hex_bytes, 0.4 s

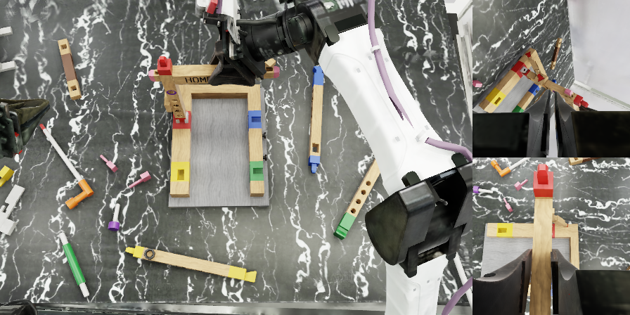R -27 573 355, -87 50 0, -1 -1 100, 20. L -284 547 280, 13 57 81, 15 -82 56, 0. Camera 803, 2 94 34, 100 -2 0

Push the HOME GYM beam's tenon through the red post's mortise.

7BE84F80483C89F7CEEA9800800800800800800FFF
